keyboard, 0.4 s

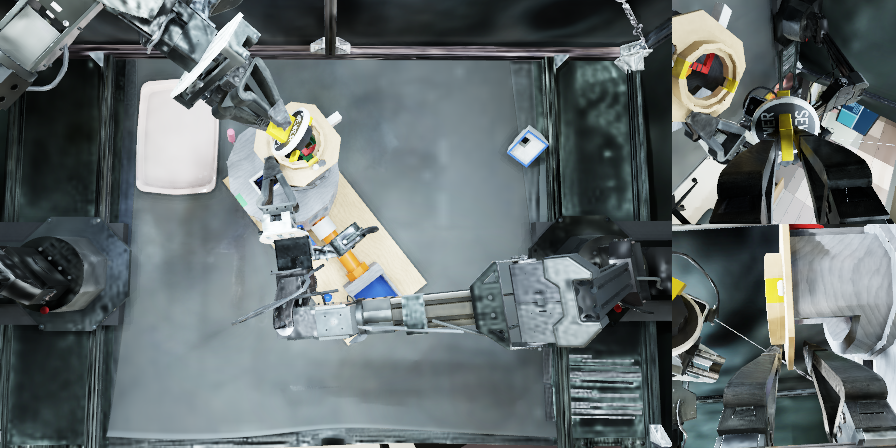R -78 612 144, -12 2 99, -1 100 -2, 18. L -57 497 167, 75 53 -40, 59 -81 3, 10. Camera 846, 2 99 10, 100 -2 0

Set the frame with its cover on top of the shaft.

R> d1 w2 z2 L> x10
